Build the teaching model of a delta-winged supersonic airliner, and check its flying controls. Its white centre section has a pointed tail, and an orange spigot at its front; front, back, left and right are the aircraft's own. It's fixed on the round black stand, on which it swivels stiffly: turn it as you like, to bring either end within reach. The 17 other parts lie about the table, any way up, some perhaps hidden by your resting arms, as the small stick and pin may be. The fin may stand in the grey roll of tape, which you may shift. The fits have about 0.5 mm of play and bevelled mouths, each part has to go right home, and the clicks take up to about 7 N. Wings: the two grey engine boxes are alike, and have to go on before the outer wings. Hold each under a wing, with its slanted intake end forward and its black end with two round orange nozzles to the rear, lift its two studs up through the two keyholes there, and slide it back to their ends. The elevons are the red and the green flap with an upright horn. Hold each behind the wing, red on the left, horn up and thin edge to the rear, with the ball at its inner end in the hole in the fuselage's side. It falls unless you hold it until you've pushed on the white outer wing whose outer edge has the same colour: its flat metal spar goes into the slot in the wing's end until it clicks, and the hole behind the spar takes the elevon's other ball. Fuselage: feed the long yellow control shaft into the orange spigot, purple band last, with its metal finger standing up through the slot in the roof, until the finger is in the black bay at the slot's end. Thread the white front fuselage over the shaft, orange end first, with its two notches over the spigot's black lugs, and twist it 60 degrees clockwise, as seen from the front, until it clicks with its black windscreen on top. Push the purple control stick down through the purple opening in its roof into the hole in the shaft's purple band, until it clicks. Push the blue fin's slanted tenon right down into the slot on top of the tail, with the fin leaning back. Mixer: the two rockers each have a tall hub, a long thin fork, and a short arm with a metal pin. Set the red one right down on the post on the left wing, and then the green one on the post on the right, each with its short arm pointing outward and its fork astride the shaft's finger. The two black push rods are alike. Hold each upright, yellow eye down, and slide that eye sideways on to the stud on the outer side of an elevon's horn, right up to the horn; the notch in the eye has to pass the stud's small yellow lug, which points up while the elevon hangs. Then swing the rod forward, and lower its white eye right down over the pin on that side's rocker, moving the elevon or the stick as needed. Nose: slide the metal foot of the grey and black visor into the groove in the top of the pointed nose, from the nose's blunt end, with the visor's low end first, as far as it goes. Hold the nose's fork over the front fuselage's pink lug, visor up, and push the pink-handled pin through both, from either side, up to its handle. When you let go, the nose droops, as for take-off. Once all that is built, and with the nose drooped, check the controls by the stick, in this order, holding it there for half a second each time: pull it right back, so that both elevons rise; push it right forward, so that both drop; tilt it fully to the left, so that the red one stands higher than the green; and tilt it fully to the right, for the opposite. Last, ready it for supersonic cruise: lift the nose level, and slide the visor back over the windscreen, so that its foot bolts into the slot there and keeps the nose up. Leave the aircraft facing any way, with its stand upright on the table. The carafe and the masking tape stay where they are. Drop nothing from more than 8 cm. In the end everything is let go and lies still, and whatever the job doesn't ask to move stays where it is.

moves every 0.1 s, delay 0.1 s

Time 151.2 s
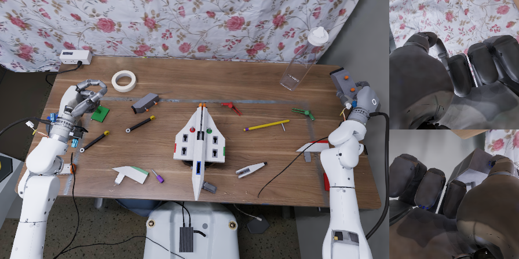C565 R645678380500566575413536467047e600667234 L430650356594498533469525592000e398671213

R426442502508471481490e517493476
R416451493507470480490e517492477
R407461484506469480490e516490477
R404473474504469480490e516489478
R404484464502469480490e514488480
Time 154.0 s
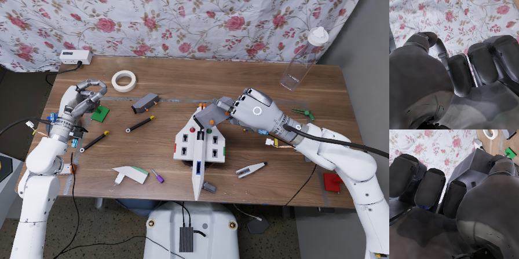C565 R517642330457568560565569469047e615652230 L430650356594498533469525592000e398671213

R453469464519479484490e496481541
R467479471516484486490e496482533
R481487482510490491490e497487521
R492494493504496496490e498494510
R497499499
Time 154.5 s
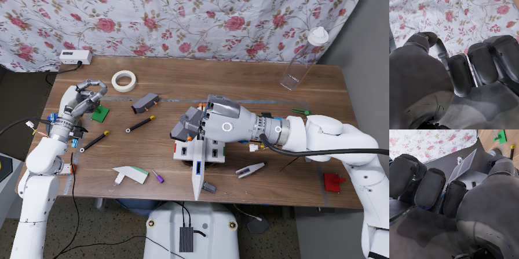C565 R503633319456563564582558499047e613646243 L430650356594498533469525592000e398671213

R498501499
R498501498
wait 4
L505502497498503498540
L511503494496506495540
L519506489492512492540
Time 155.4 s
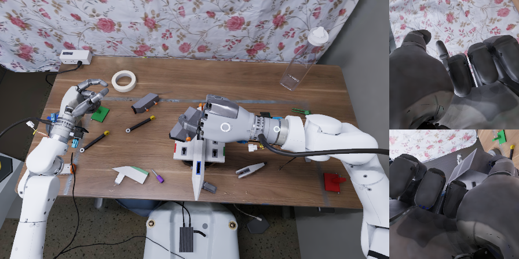C565 R502633319456563563582558499047e613646244 L432651355595495529473528592034e397671213

L526508484490516489532
L531510480487519487523
L535513477484521484509
L537513475483522484500
L537513475482523484500
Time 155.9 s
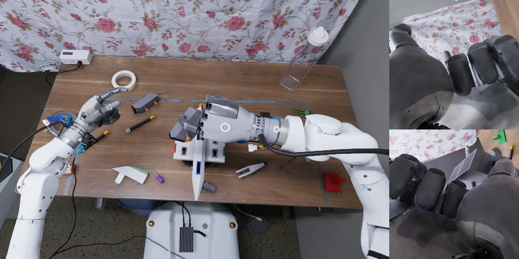C565 R502633319456563563582558499047e613646244 L448655344596473500515552584065e396669216

L537512474481522483500
L536511474480522483500
L536512472480522484500
L535511473480521484500
L534510472479520484500
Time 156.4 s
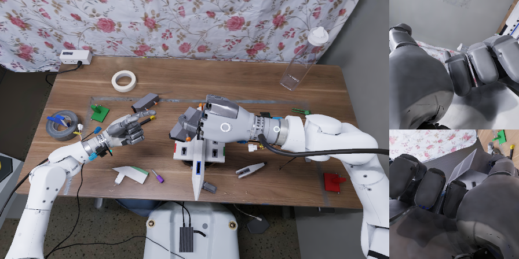C565 R502633319456563563582558499047e613646244 L466660330579441480560564548065e396669222

L534510472478520485500
L532508474480518487500
L529505476482515488500
L525497482487511491500
L522493486491508495500
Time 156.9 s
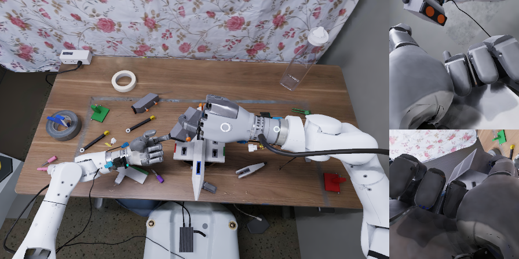C565 R502633319456563563582558499047e613646244 L480662317557420484582557507065e399671226

L515489492496504498500
L511489495
L505493498
L501498499e496497499
Le495497499
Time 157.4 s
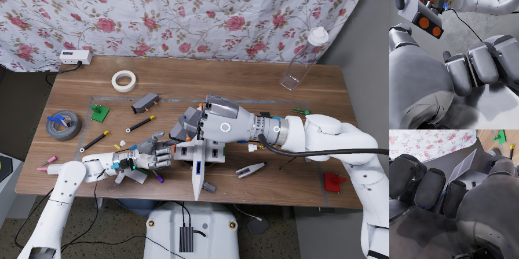C565 R502633319456563563582558499047e613646244 L485658315555418485583555502065e401672227

L501502499
hold
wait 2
L504494499500501500500
L507487498500502501500
L510482497501503501500
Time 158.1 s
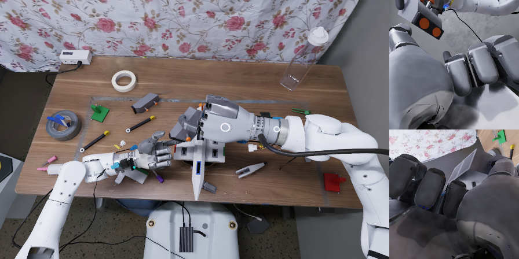C565 R502633319456563563582558499047e613646244 L486656315556418485583556500065e399671227

L511480497e494493506
L510484498e492493503
L509491497
L505497498500500501460
L501498499500500501460
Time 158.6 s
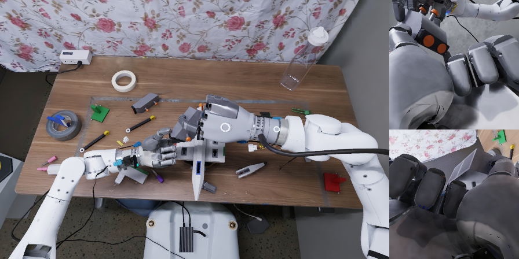C565 R502634319456564564582557499047e613646244 L490649314555418483583556500048e398669229

L500501500500500501460
L501502500500500501460
L501502500500500501460
hold
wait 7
R500500500500499500519
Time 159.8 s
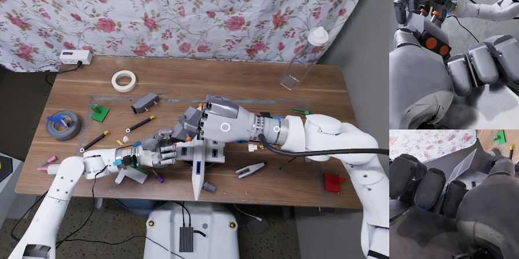C565 R502633319456564564582557499047e613646244 L490649314556419483583556500048e398669229

R500500500500499500519
R500499500500500500517
hold
hold
hold
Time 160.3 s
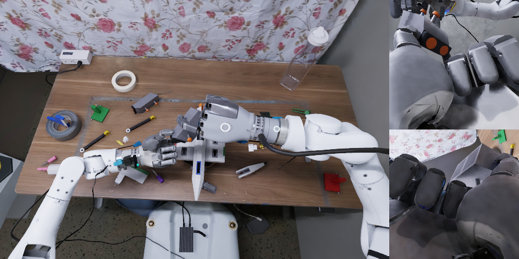C565 R502633319456563563582557500060e614645243 L490650314557419483582557500048e398669228

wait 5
R505494495 L497504498496500497490
R508488489 L495509497492500496490
R514483484500500501500 L491521495486500493490
R517482482499500501500 L489528494482500491490
R525488490490502507500 L486538491476500488490e495500478
R531495499482504512500 L483543489472500486490e493498476
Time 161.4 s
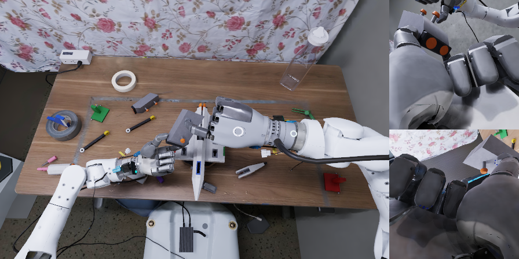C565 R509625311452565559579562497060e618642237 L485656312543410504590542488048e398671222

R536506512476507516500 L482552487470499486490
R535511517474509519500 L482553485470498485490
R534516523473511520500 L482555484471497484490
R533518525473511520500 L482556483471496483490
R532520525473511520500 L483560484471494483490e503501477
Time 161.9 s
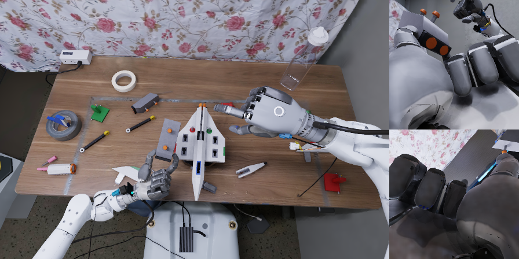C565 R525627319435566538551574457060e619646226 L475678306515415550598505480048e399672210

R532521526474512520500 L485564484471493484490e503501481
R532522526475512521500 L495571486472492489490
R532522525475512522500 L504573489474491493490
R532522525475511522500 L523562496479494503490
R532523525476511522500 L536550502484498511490
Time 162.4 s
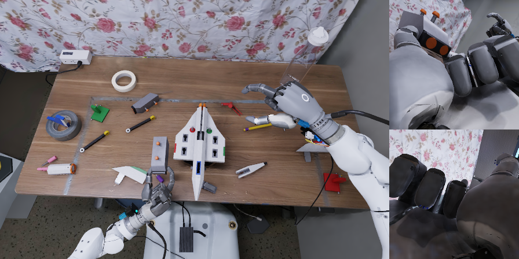C565 R541634331418551526511560421060e617652217 L473709304493444583599485498048e402674202

R533524525477512523500 L540526507493503512490
R533525524477512524500 L540511509498506512490
R534524524478511525500 L531499517501504507490
R534524524479511525500 L521492521
R534524524479511525500 L514492518
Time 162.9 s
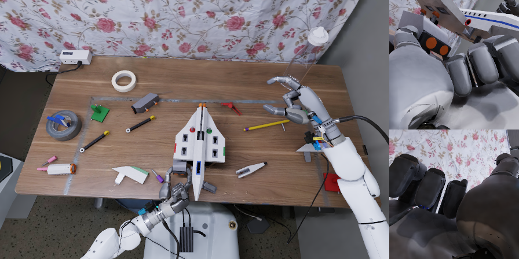C565 R559643344407521530475522406060e614658211 L489716310505449586600501494048e405676203

R534523524480511525500 L510495513
R531520521483510522500 L506497506
R528518519485508520500 L503499502
R523513515488507516500
R520510513491506513500
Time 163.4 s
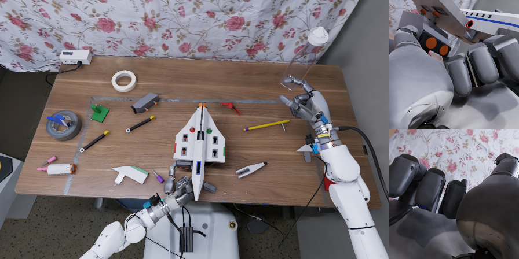C565 R575653354410496543459481411060e610663209 L491715313505449586600501494048e407678205

R514504509495504510500
R510504507496503507500
R505501504498502503500
R502500502
hold
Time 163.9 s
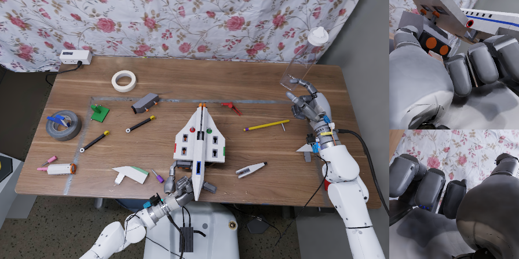C565 R579655357412490547457472414060e609664209 L491715313505449586600501494048e407678205

hold
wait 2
L500498501501501500490
L499497502503501500490
L499496502
L499496502
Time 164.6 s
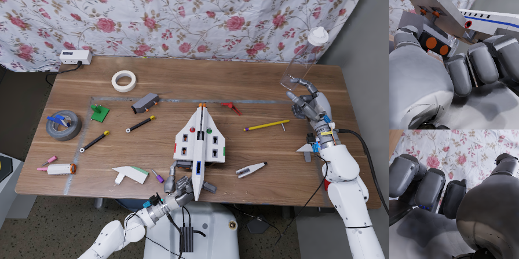C565 R579655357412490547457472414060e609665209 L491714313506447584600501493048e407678206

L499494501
L499493500
L499492500
L500491500
L500491500
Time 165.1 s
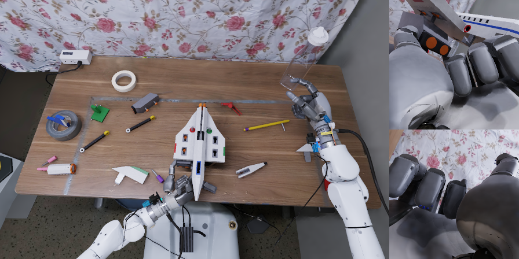C565 R579655357412490547457472414060e609665209 L491712313506447585600501493048e406677205

L500490500
L500489501
L501488501
L501488502
L501489502
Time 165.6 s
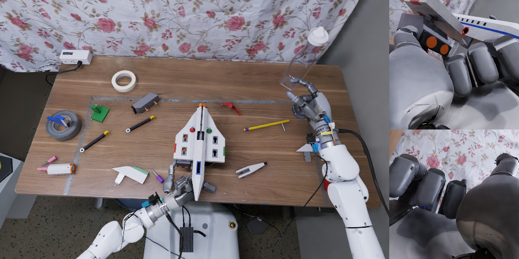C565 R579655357412490547457472414060e609665209 L491711313507448585600502493048e405677204

L501489502
L501490502
L501490502
L501490502
L501490502
L501490502
L501491503
L501492503
L501493502503500499490
L501494503503500499490
L501496503503500499490
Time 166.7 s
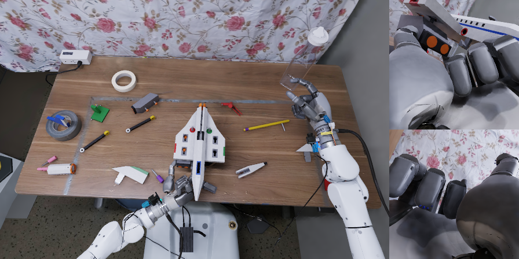C565 R579655357412490547457472414060e609665209 L491711313506447585600502493048e406677204

L501497503503500499490
L501497502
L501498502503500499490
L501499502503500500490
L500499502
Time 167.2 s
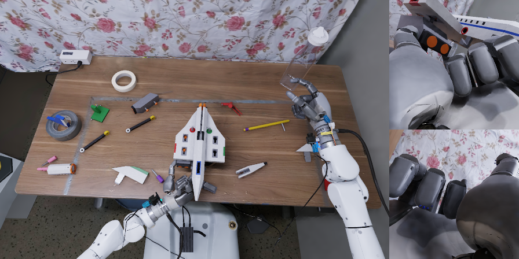C565 R579655357412490547457472414060e609665209 L491711313506444583600501493048e407678206

L500500502502500500490
hold
hold
L501498501
L501498501
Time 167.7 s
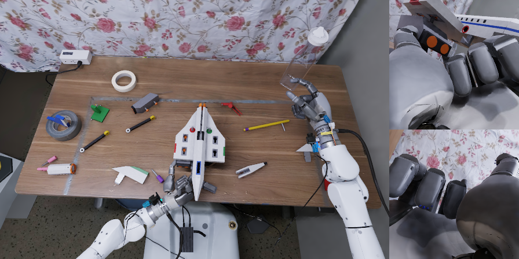C565 R579655357412490547457472414060e609665209 L491712313506443582600502494048e408678207

L500498501
L500498501
L500498501
L500498501
L500497500
L500496500
L500497500
L500497500
L500497500
L500497500
L500497500
L500497500
L500497500
L500497500
L500496499
L499495499
L499496499
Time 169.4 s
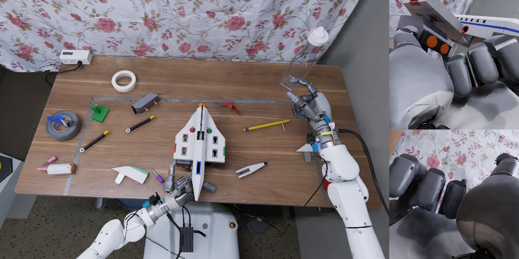C565 R579655357412490547457472414060e609665209 L491711313506443582600502493048e408678206

L500498500
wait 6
L499498500
L499497500
L499497500
hold
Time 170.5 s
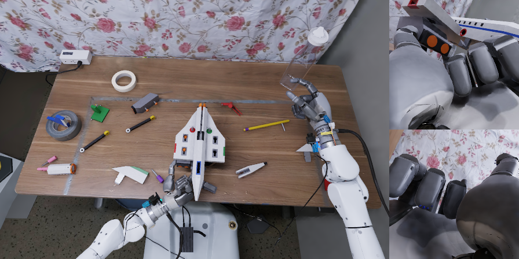C565 R579655357412490547457472414060e609665209 L491710313506442581600501493048e407678206

hold
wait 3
L499500499
L499498499
hold
hold
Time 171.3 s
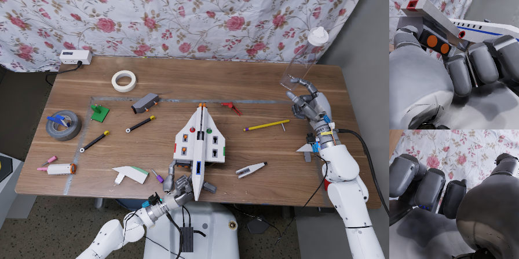C565 R579655357412490547457472414060e609665209 L491709313506442581600501493048e407678206

hold
hold
L500500500
L500498500
hold
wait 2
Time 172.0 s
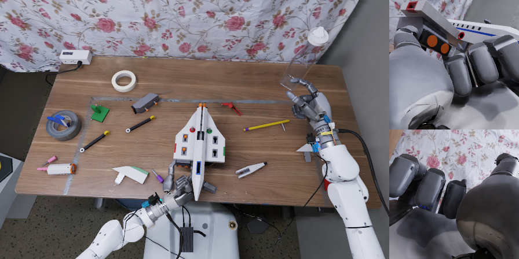C565 R579655357412490547457472414060e609665209 L491709313506442582600501493048e406677205

hold
hold
L500499500
L500499500
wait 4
L500500501502500500490
L501501502504500500490
L501502502504500499490
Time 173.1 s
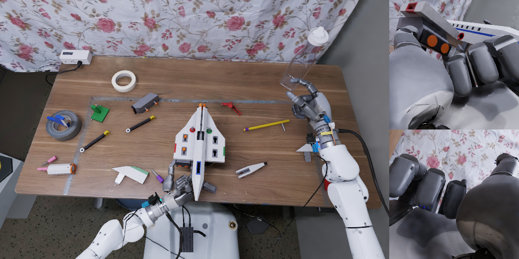C565 R579655357412490547457472414060e609665209 L491709313506440580600502493048e407678206

L501502502504500499490
L501502502
hold
hold
hold
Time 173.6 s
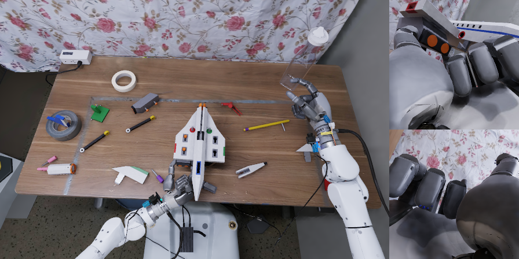C565 R579655357412490547457472414060e609665209 L491709313506438578600501494048e409679208

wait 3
L500498500
L500497500
L500497500
L500497500
L500497500
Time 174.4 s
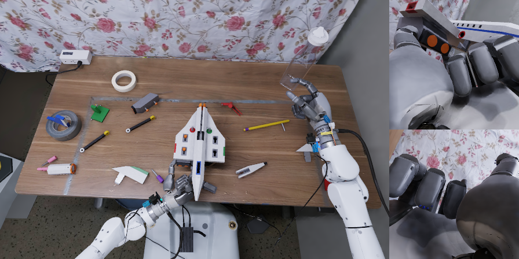C565 R579655357412490547457472414060e609665209 L491709313506438578600501494048e409679208

L500498500
hold
hold
L500498499
L500496499
L501497499
